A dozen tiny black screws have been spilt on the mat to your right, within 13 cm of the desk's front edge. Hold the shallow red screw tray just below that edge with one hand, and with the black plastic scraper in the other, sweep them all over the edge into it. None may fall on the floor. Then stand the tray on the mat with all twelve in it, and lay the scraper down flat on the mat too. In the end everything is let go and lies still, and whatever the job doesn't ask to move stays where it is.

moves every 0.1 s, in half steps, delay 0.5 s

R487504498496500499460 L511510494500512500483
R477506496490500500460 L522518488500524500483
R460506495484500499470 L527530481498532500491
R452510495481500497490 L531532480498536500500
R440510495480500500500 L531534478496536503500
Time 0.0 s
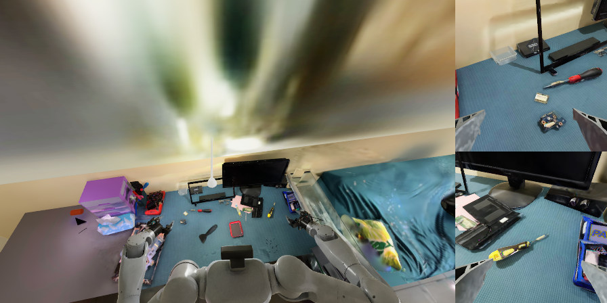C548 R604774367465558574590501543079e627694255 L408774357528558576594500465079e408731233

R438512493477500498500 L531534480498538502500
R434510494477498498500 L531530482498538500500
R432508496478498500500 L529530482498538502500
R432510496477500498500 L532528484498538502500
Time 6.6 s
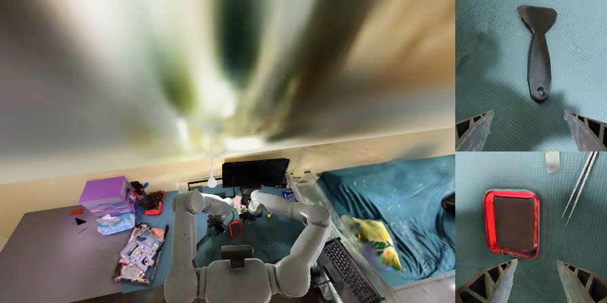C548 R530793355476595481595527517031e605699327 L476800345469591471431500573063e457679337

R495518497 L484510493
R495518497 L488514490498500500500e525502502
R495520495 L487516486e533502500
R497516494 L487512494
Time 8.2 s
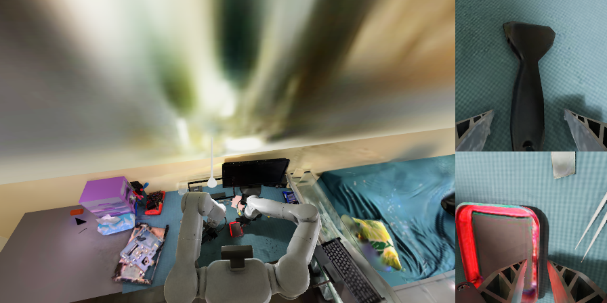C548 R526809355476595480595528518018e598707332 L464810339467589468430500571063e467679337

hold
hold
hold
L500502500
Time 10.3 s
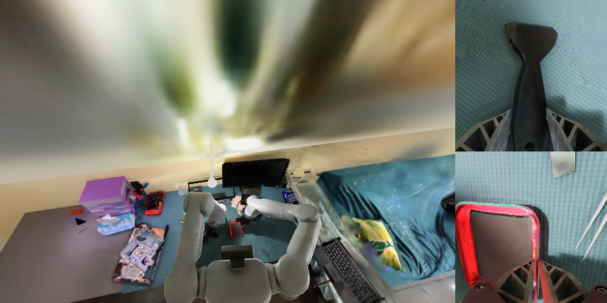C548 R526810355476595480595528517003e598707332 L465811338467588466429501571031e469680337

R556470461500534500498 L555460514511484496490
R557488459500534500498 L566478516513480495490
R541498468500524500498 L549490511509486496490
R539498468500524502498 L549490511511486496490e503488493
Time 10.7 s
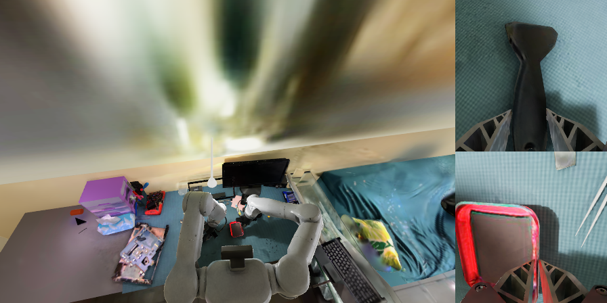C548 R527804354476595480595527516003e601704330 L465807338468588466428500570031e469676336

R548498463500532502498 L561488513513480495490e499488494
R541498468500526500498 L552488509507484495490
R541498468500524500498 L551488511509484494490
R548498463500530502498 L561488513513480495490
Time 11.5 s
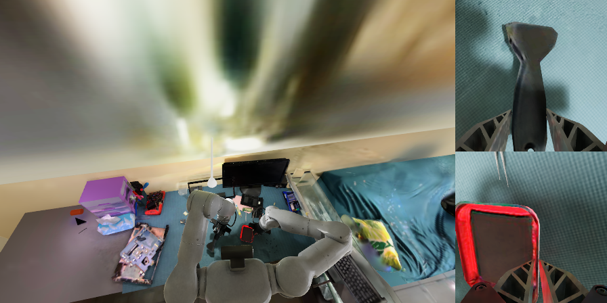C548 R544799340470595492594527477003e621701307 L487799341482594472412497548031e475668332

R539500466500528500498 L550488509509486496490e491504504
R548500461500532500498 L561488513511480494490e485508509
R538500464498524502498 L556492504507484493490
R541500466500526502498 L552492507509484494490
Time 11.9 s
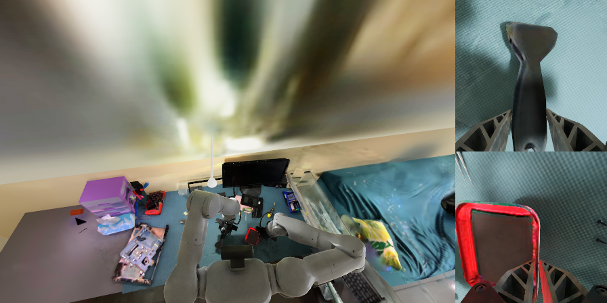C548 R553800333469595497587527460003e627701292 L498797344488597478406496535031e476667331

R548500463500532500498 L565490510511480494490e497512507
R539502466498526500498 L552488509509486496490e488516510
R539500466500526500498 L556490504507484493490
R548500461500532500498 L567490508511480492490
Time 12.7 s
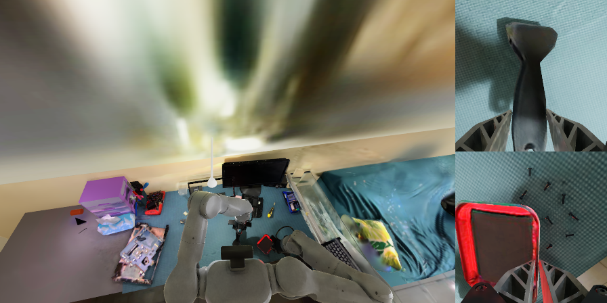C548 R570800320470595508568527432003e628700259 L519794347497599490401498511031e476669332

R541502466498526500498e471474454 L553492502507486495490
R542500466500528500498e469472455 L554490506509484494490
R544502465500526498498 L554492504509486494490e506530509
R536500473500520500498 L542494505508488497490e498536513
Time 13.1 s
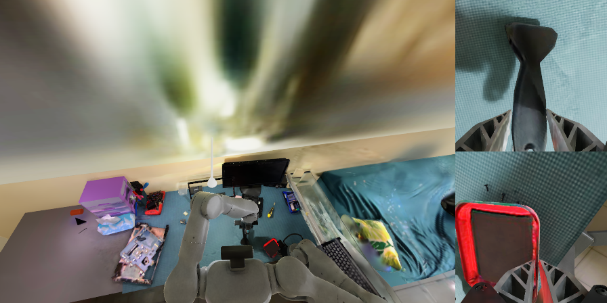C548 R579800313472595515551528419003e623696243 L531792349501600499400501495031e478672333

R529500478500518500498 L536496497501490496490
R523500482500516500498 L527496503503492495490
R517500485500512500498 L521496502504494497490
R516500487500508500498 L516496501e497520507
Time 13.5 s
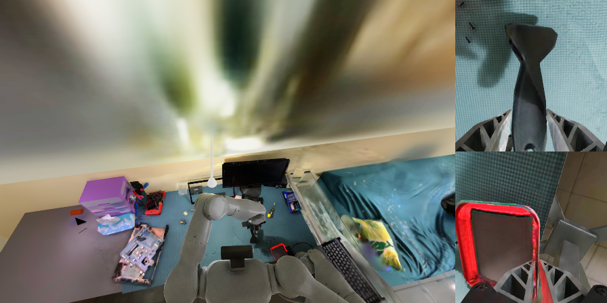C548 R587801306475595520535528411003e617692232 L542790351505600506402506484031e482676333

R511500492500506500498 L514496501502498498490e492524510
R509500494500506500498 L514498499499494496490
R507500495500506502498 L510498500
R507500495500506502498 L513498502502498500490
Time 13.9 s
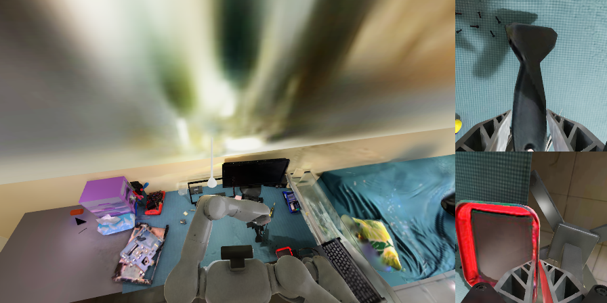C548 R593801302478595523525528407003e612689227 L548790352506599509403508477031e482680334

R509500494500506500498 L513498502504496499490
R507500495 L512496500e493522507
R504500497 L508498499e489520508
L506500497
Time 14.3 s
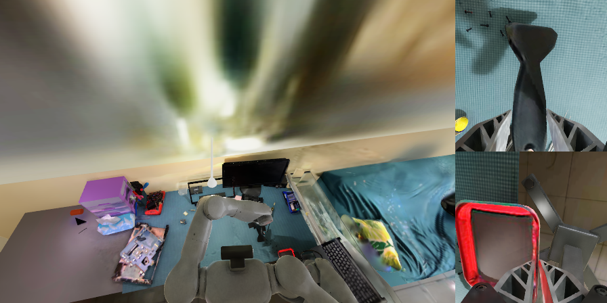C548 R595801300479595523521528406003e611688225 L551789352507599510404509474031e482683335

hold
hold
hold
hold
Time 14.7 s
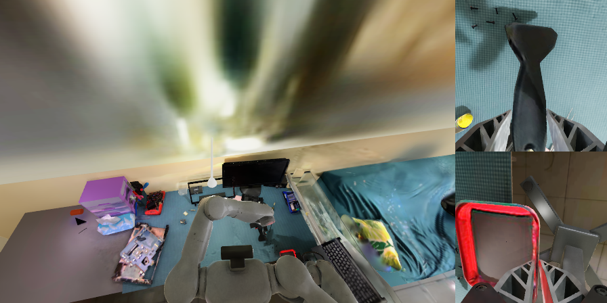C548 R597801299480595524518528406003e609688224 L553789352506599513404509473031e483685335

R491504475 L509500506
R481510451502502500498 L518502509504500499490
R474514434 L526504509
R473514430 L530506511504502501490e520530496
R481508453500502498498 L520504511e508530501
R481522463 L527506505502502500490
R475540462 L537506514506502499490
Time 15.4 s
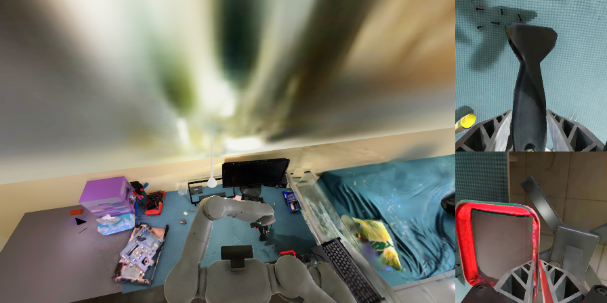C548 R596802296480595525518529406003e608686223 L554789353507599513405511472031e483687335

R475558472 L541508515508502501490
R478568492 L541508515506504501490e532540486
R485542507 L524506510e515538493
R485540509 L523508502500500500490
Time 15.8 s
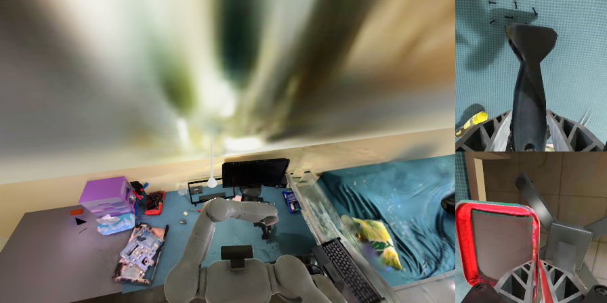C548 R591805285481595525517529406003e602683219 L559789355507599516404511473031e487691335

R483554509 L526506507504500501490
R485540509e519538515 L519504505
R489514528e519526517 L511510496
R489504539 L508514499
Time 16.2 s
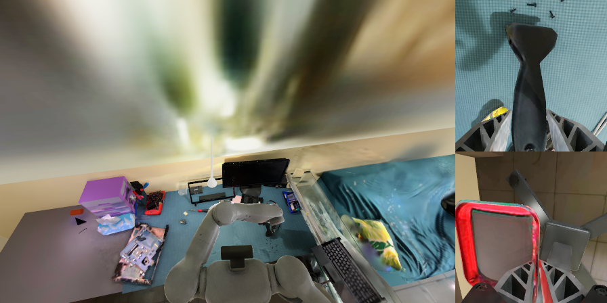C548 R587815279482595525517528405003e604690218 L567790359507598521404512476031e493696332

R490502532 L507512495
R491498530 L503510493
R493496528 L501508496
R491494530 L500508498
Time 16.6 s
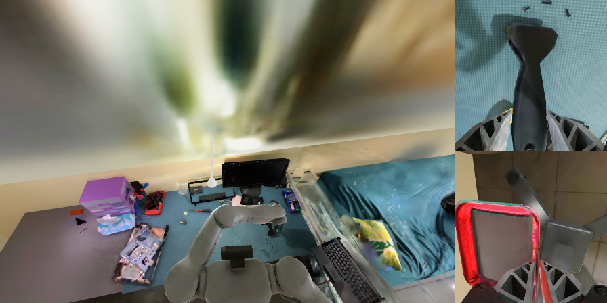C548 R585823281481595525516528405003e607698220 L570791361507597522404512476031e496701331

R496496523 L500506498
R498496521 L500506500e494520501
R497496519 L500506500e494524499
R497496519 L501506494
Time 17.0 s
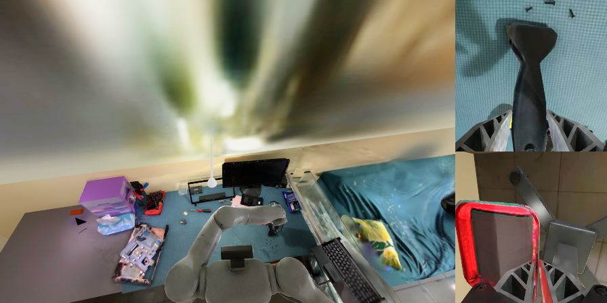C548 R583824286481595525517528405003e609701222 L571794360507597522404512476031e496705330

R497496517 L502504498
R497496517 L500504500
R497496517 L500504500
R499496514
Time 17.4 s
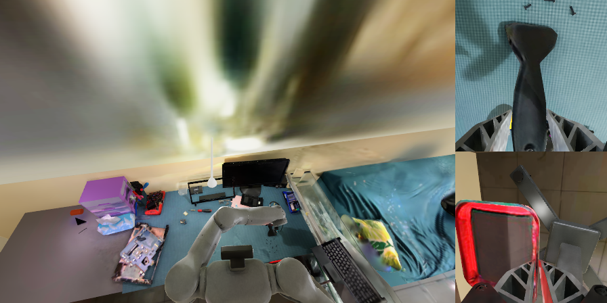C548 R582823289481595525517528405003e610703223 L571795361507597523404512476031e496707330

R500498510 Le496514499
R501498506 Le496514501
R501498504 L499502496
R501500504
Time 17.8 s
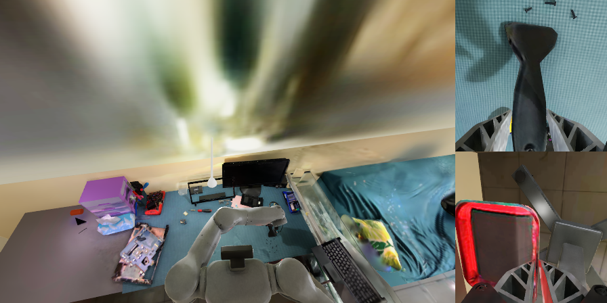C548 R581823292481595525517528406003e610704224 L571795360507597522404512476031e495709330

hold
hold
hold
hold
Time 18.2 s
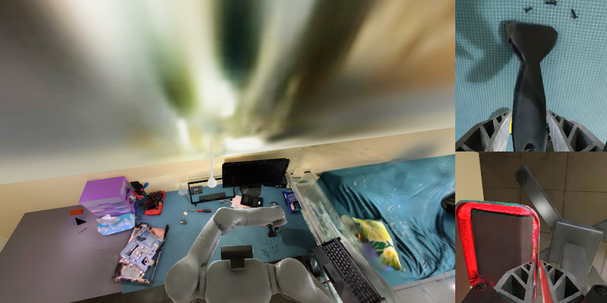C548 R581823293481595525517528406003e610705225 L571796360507597522404512476031e495711330

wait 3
L501500486
L503500471
L505500458
L505500458
L507500458
L506500456
L506502454e503514495
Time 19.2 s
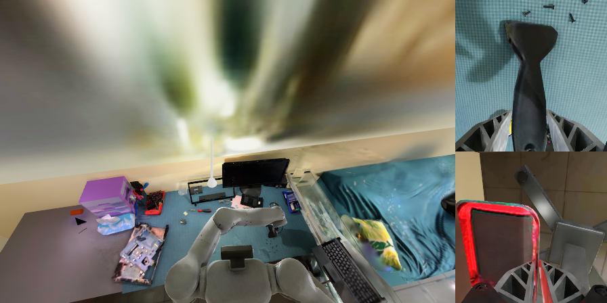C548 R581823293481595525517529406003e611705225 L571796358507597522404512476031e495711330

L506502454e503516495
L507502450
L507502452
L507502452
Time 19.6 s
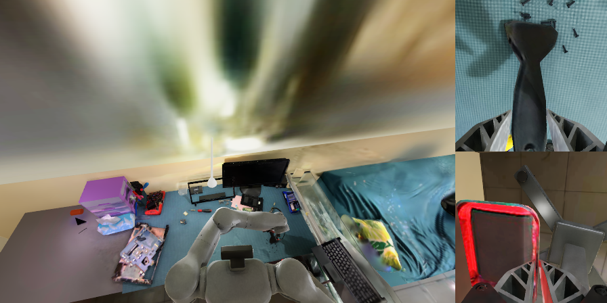C548 R581823293481595525517529406003e611705225 L572796351507597522404512476031e494711330

L506502454
L507502458
L507502458
L507502458
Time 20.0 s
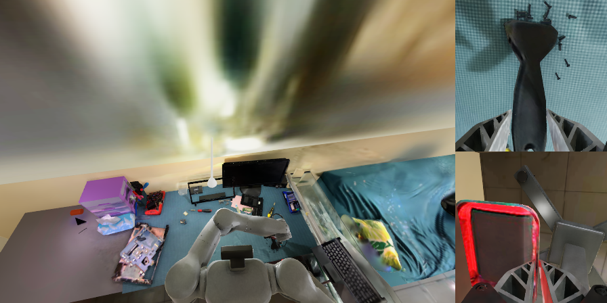C548 R581823293481595525517529406003e611705225 L573796341507597522404512475031e495713329

L507500462
L506500464
L507502462
L502478479e501516494
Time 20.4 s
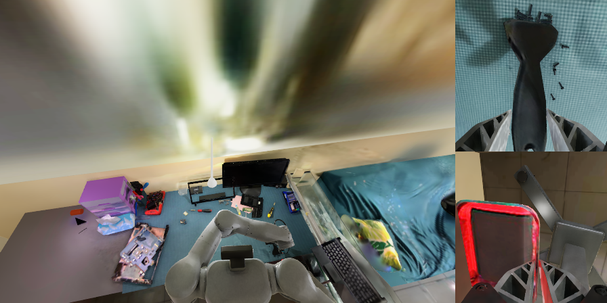C548 R581823293481595525517529406003e611705225 L574796333506597523404512476031e496715328

L501456494
L488464535500498500490
L477484561502496500490
L470496569502494500490e471462530
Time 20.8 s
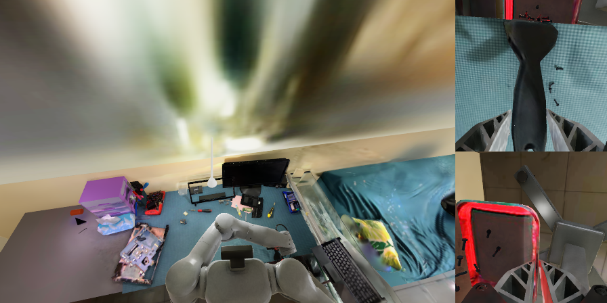C548 R581823293481595525517529406003e611705225 L575796327506597523404512476031e496721326

L472496568500494500490e474456527
L470492579504494501490
L469496575502494502490
L482498544
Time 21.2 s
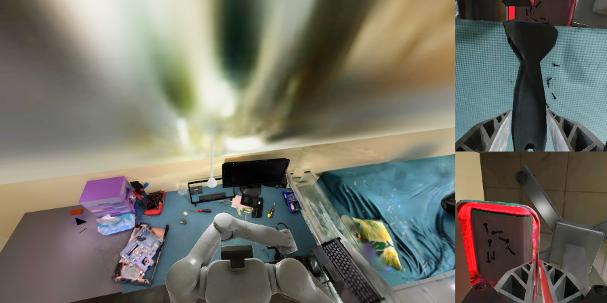C548 R581823293481595525517529406003e611705225 L573790328506597522404512476031e494721327

L485498539e488474510
L487496539502498498490e488470512
L479496551504496501490
L485498537
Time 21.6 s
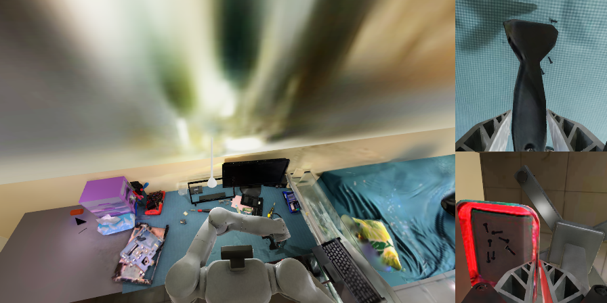C548 R581823293481595525517529406003e611705225 L568790340506597522404512473031e489716332

L489498528
L493498520502496500490
L495498517e499480504
L495498515e499478504
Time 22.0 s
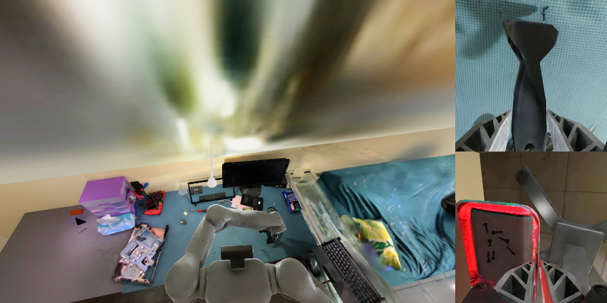C548 R581823293481595525517529406003e611705225 L565789349506597522405512471031e486713334

L493496520
L495498515
L495498515
L494498513
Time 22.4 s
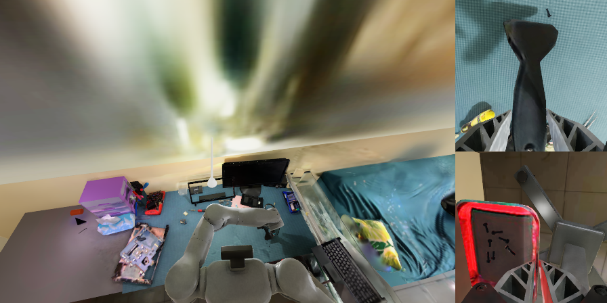C548 R581823293481595525517529406003e611705225 L562790354505597522405511469031e484711335

L496498511
L499500508
L501500506e502488502
Le502488502
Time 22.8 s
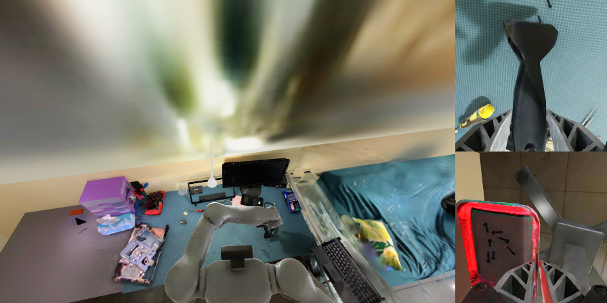C548 R581823293481595525517529406003e611705225 L561789357504597523405511469031e484709335

L499496504
hold
hold
hold
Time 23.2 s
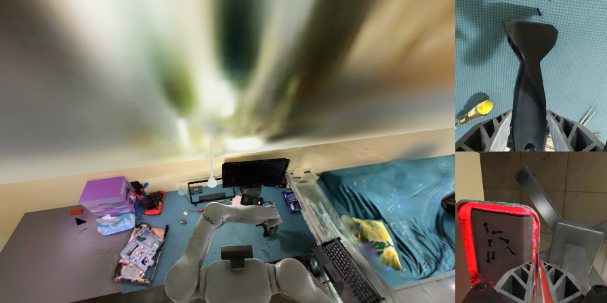C548 R581823293481595525517529406003e611705225 L561789358505597522406511469031e483709335

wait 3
R494500499 L492518503
R487500496 L485536505
R477498496 L486542501
R475498496500498500498 L495536495
R475498496 L504520477
R475500498 L507508462
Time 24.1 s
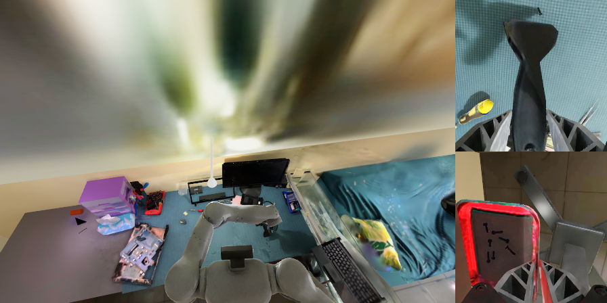C548 R581823293481595525517529406003e611705225 L560789359505597523406512469031e483708336

R486500499 L511502451
R494498501 L509502451
L509502451
L509504451
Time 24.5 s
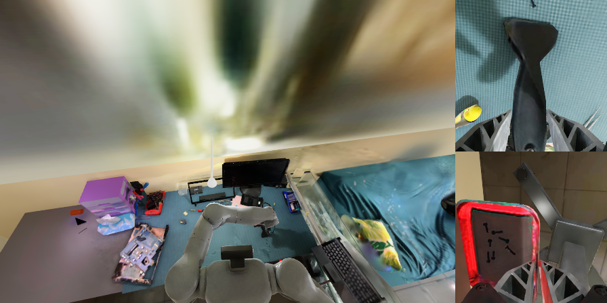C548 R578823292482595525518528406003e610706225 L558796360504597523406512469031e482711335

L509504451
L509504451
L509502451
L509502451
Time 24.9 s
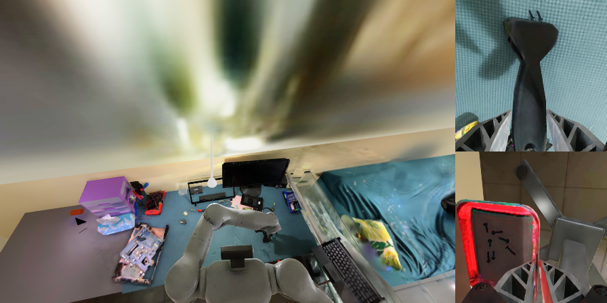C548 R575823292481595525518528406003e610706225 L560796352504597523406512468031e483711335

L509502451
L509502451
L510502453
L508502458
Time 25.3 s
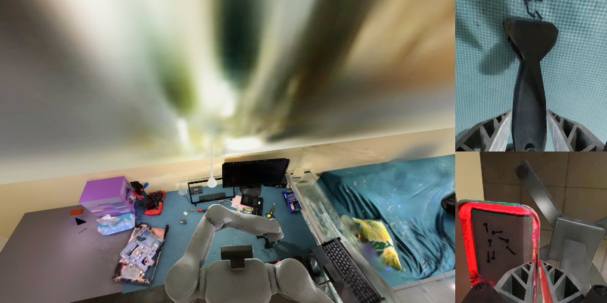C548 R575822292481595525518529406003e610706225 L562797342504597523406512468031e486712334

L507502462
L506502464
L506502466
L506502466
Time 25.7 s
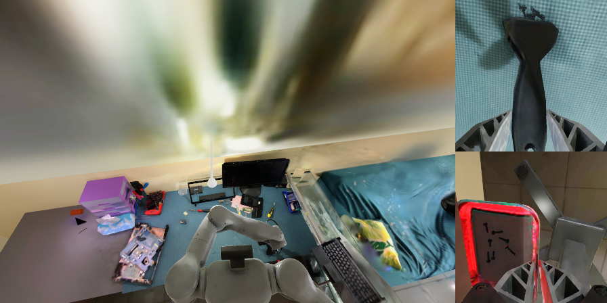C548 R575822292481595525518529406003e610706225 L563797333504597523406512469031e488712333

L500478480498498500490
L495454493
L472462513496488499490
L446482526493478497490e446480526
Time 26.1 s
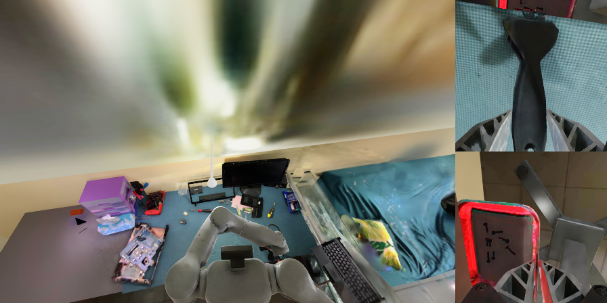C548 R575822292481595525518529406003e610706225 L564797327504597523406512469031e490713332

L436494530491476498490e436484526
L442494529495480497490
L453496521495482497490
L462498515496486499490
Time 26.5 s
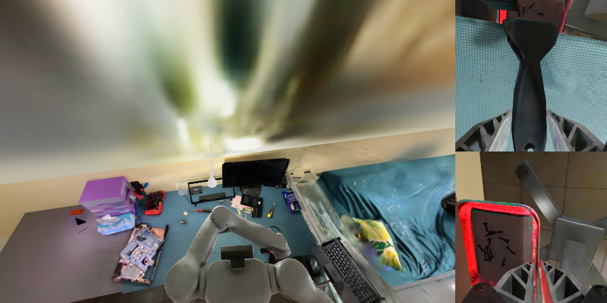C548 R575822292481595525518529406003e610706225 L564793323504597522406511468031e491711332

L472498513496490499490
L477498508496492499490
L485500505498494498490e487486505
L488500502498494498490e491484504
